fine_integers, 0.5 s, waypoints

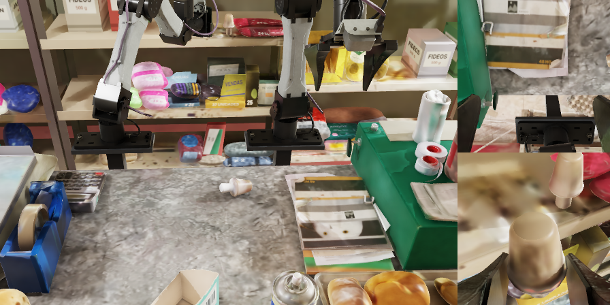R -578 29 128, -91 42 -5, 42 91 0, 43. L 270 272 316, 45 1 -89, -2 -100 -2, 87. Camera 1034 5 700, -82 6 -57, 6 100 2
-57796,2945,12820,-3495,-15964,-3381,4316,27022,27248,31594,-30433,317,-7251,8700

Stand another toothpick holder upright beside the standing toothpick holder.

-66768,5375,12237,-3326,-14968,-3037,2952,27009,27242,31599,-30436,319,-7249,8700
